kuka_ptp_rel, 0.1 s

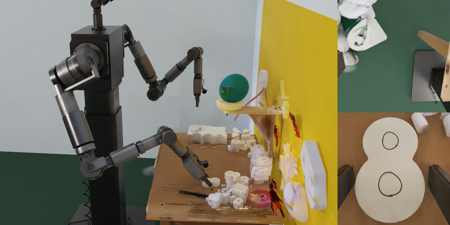R joints 117 -66 -114 -94 25 70 12, 530 -291 23, 62 13 -77, 21 -98 0, 56. L joints -116 -88 104 -110 -13 134 -20, 456 410 141, 1 -4 -100, -2 -100 4, 80. Camera 522 -1838 896, -10 93 -34, 99 10 0

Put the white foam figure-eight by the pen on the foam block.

R: PTP_REL {A1 0.00, A2 0.00, A3 0.03, A4 -0.06, A5 0.06, A6 0.04, A7 0.01}
R: GRIP(49.7)
